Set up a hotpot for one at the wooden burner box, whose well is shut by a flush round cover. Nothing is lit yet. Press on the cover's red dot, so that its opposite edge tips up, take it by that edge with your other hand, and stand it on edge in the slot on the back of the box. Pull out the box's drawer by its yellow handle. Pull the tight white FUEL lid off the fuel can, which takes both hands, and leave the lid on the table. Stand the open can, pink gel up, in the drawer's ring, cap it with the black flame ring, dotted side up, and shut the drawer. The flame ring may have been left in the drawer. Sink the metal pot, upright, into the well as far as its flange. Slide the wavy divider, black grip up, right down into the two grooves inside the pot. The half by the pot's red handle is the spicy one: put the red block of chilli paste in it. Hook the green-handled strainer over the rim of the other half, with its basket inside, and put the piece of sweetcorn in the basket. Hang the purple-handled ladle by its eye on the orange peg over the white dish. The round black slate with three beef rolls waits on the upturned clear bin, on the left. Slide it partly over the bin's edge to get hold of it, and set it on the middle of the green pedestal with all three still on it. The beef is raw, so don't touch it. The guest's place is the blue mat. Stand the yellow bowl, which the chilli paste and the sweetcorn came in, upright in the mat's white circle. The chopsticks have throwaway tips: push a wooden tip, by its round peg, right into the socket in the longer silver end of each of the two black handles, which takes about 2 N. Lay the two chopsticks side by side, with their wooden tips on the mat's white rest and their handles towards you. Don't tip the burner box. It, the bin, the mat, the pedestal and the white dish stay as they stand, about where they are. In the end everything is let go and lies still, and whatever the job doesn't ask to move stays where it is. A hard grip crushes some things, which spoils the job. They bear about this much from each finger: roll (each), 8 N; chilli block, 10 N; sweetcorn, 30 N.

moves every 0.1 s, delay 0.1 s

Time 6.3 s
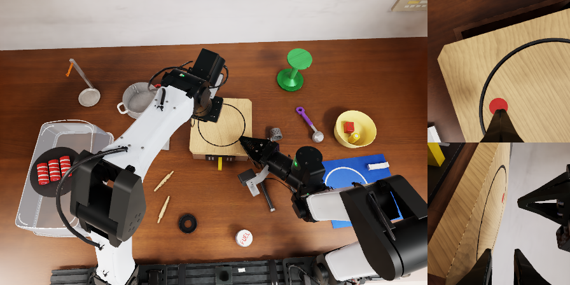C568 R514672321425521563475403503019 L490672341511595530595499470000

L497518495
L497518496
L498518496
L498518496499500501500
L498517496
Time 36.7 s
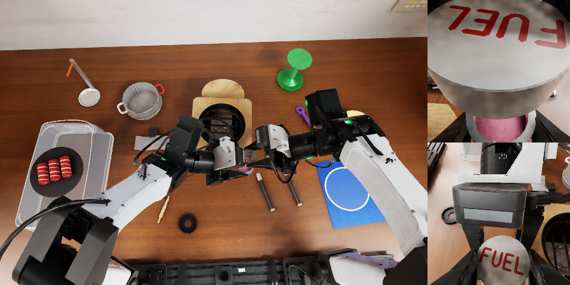C568 R514652302413550496494499600040 L516670301590544503504499400044

R500502500
hold
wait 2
R513503509503501500490
R525504518506502500490
R525503520508502500490
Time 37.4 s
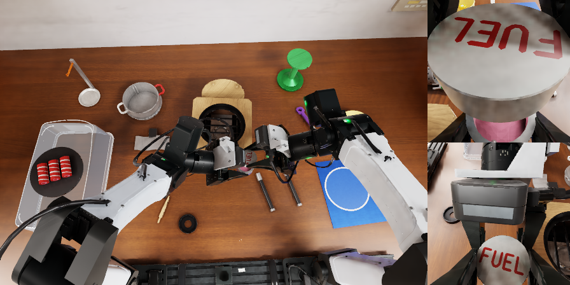C568 R514653302414550495494500600040 L516670301590544503504499400044

R524502527505504501490
R522502531499507501490
R520503530497508501490
R517504531496509501490
R516504535496510501490
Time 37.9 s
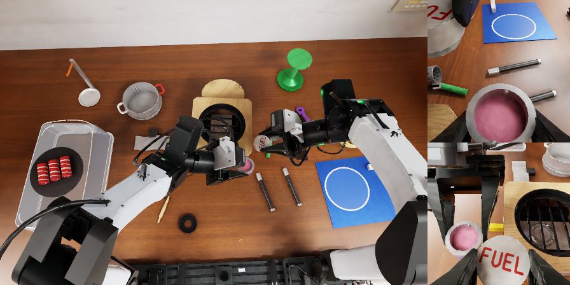C568 R524655313414551501501499600040 L516670301590544503504499400044

R516505537496511501490
R516511539496511501490
R515515538496511501490
R515518538495511501490
R515522536495512500490
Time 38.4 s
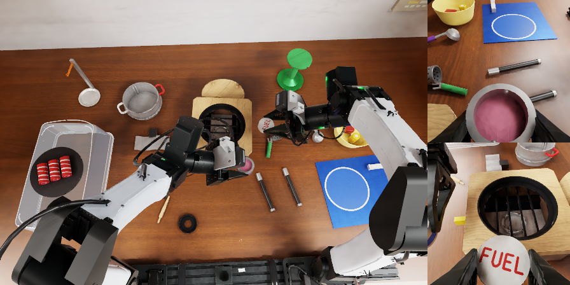C568 R528660328414551509512502599040 L516670301590544503504499400044

R516524535496512500490
R516527534495511500490
R514519523495509500490
R513520524497508500490
R514521528500509500490
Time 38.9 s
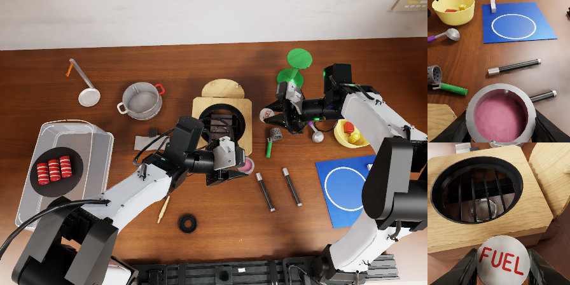C568 R531670340416551516522505598040 L516670301590544503504499400044

R516528533499510500490
R514524523497508500490
R513523524498508500490
R513522529501508500490
R513524531501508500490
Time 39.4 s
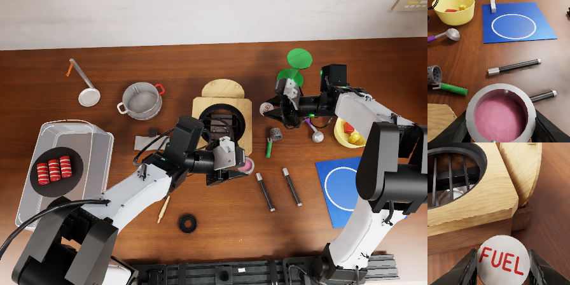C568 R533679349417551522528503596040 L516670301590544503504499400044

R513521523498508500490
R512518519498507500490
R512514519500506500490
R511514518500506500490
R511512513499505500490
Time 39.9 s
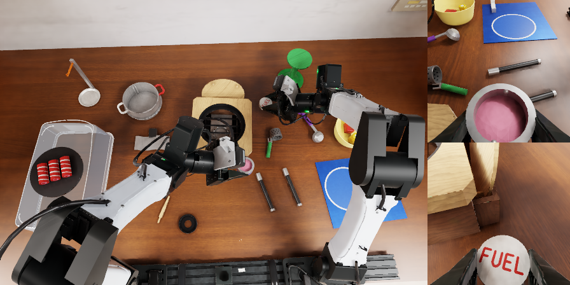C568 R535688359418550529533500594040 L516670301590544503504499400044

R510511510499505500490
R510509509500504500490
R510509508500504500490
R510510508500504500490
R510510507500504500490
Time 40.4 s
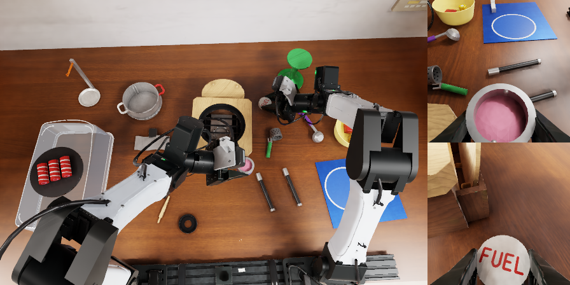C568 R535691362419550530535499594040 L516670301590544503504499400044

R510511505499504500490
R509510504499503500490
R509508503499503500490
R509506503499503500490
R509503504500503500490
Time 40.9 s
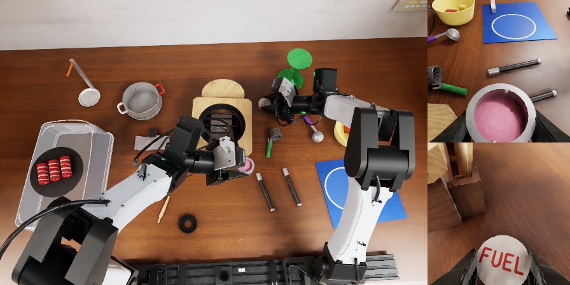C568 R535694362419550531535499594040 L516670301590544503504499400044

R509503503
R509503503500503500490
R509503503499503500490
R508504501
R505504500
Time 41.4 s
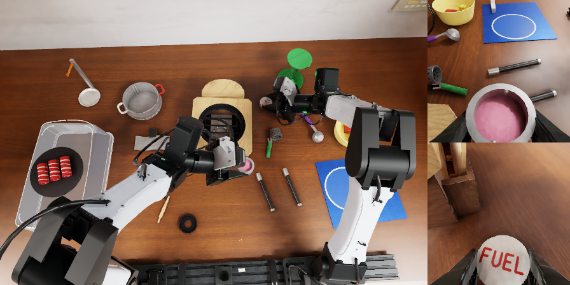C568 R537694363420550533537499593040 L516670301590544503504499400044

R502502500
hold
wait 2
R500500500500500500522 L486497507500496499490
R500500500500500500522 L473494514500492499490
R500500500500500500518 L475496512500493499490
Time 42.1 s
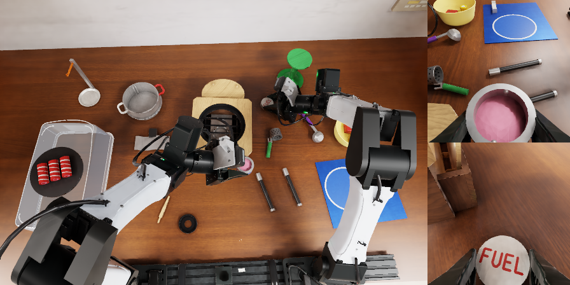C568 R538695363420550533538500593051 L515669303590544505506500400044

L471503511498492500490
L468510510497491500490
L460512514496489501490
L470509508497492500490
R504492500502500500500 L471507508498492500490
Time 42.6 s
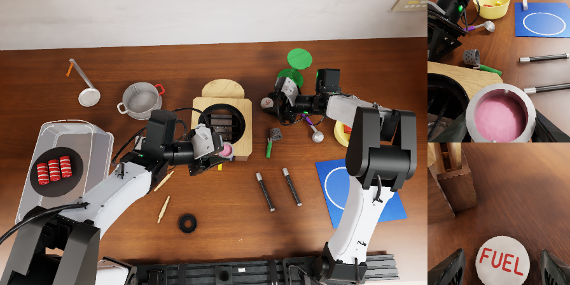C568 R538695363420550533538500593060 L502667312588543520522500402044

R508483499503500500500 L467508510498491500490
R511475499505500500500 L461508515498489500490
R508473500505499500500 L470509509498492500490
R506466492505500499500 L471507509498493500490
R504460484504501499500 L469505511499492499490
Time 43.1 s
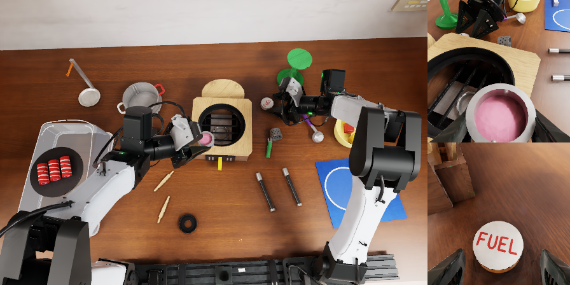C568 R541695363421551534540502592060 L490667319584543532535501406044

R506457476503502498500 L463504516499490499490
R505466479501502498500 L472503512499493499490
R500476473498504498500 L472503513499493499490
R495483464494506497500 L469503516499492499490
R491484456491508497500 L463503520499489499490
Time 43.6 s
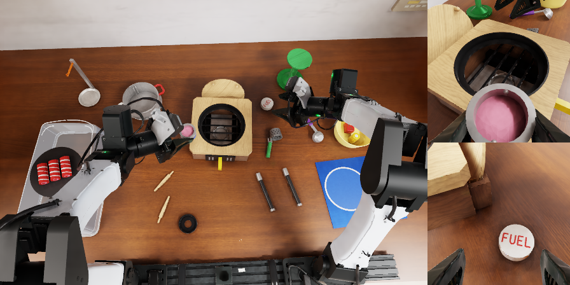C568 R543685354423553536543502590060 L477667325579544544548501412044

R493482469495507497500 L471504516499492499490
R492479470497508496491 L473508513497492498490
R491479466498510495491 L472509514497492498490
R491479465498510495500 L473510514497492498490
R492477465498511496500 L482508510497495499490
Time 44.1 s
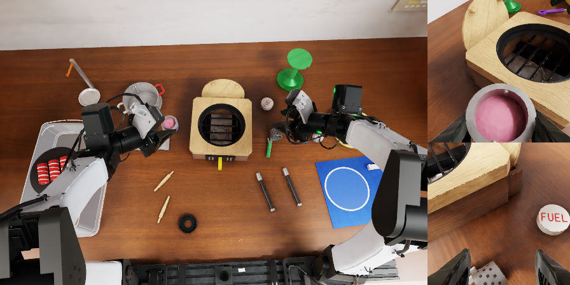C568 R542680340430559540554507584052 L465668331572543554559501419044

R493481462496512496500 L491506505498497499490
R493484462495511496500 L495505503
R491484462494512495500 L496506502497499499490
R489486459493514495500 L496507502497499499490
R490490463494513496500 L496506502498499499490
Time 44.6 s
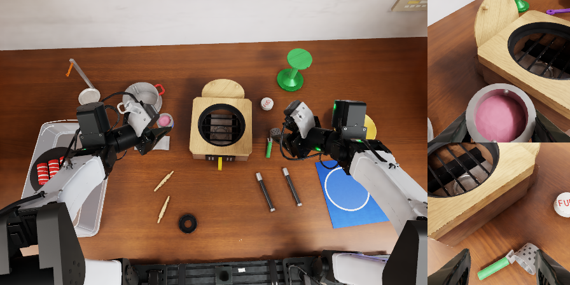C568 R539671326439564546565507576052 L462668332571543555561501421044

R490492464492516495500 L496506501
R488497462489518495500 L498504501
R490499470491515496500
R491499475491518495494
R488502473489521494494
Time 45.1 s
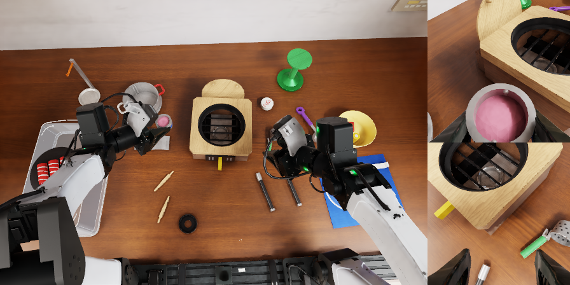C568 R532667313449572548576510565050 L461670333571544555562499421044

R482501473489523493500
R483498480491526493500
R481497492493528493500
R478497501495530493500
R474502507495529494494
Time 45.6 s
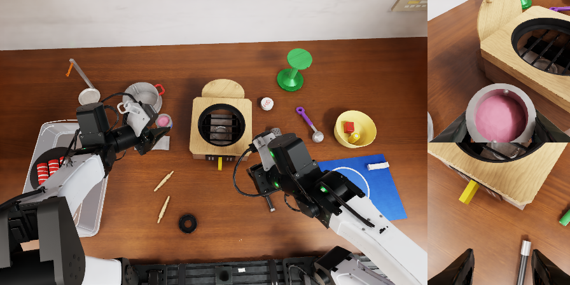C568 R522670301464583542586512549046 L461670333571544555562499421044

R471504511495529494494
R480500511499522496500
R478500511499521497500
R476500509498520496500
R476500508499516497500
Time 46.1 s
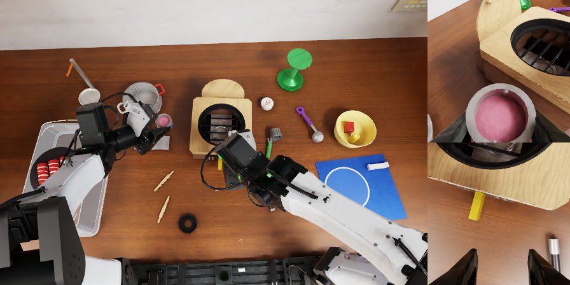C568 R511675302484591539597507522041 L461670333571544555562499421044

R481504507500515497500
R486503508500514498500
R486504508500512497500
R489503506500510497500
R492502505501507498500
